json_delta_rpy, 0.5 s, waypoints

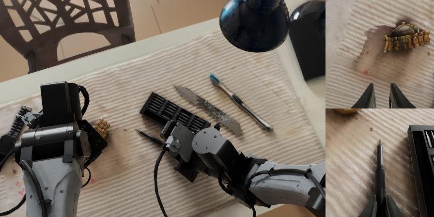R 322 -4 17, 60 50 -62, 65 -76 1, 11. L 349 175 127, 20 4 -98, 40 -92 5, 17. Camera 159 71 824, 30 -11 -95, -35 -94 0

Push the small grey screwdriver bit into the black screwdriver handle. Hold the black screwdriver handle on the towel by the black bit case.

{"right": {"rotation": {"roll": 0.0, "pitch": -0.1, "yaw": 0.0}, "grip": 0.00}, "left": {"position": {"x": 43.2, "y": -107.9, "z": -55.6}, "rotation": {"roll": -1.9, "pitch": 9.5, "yaw": 15.0}}}
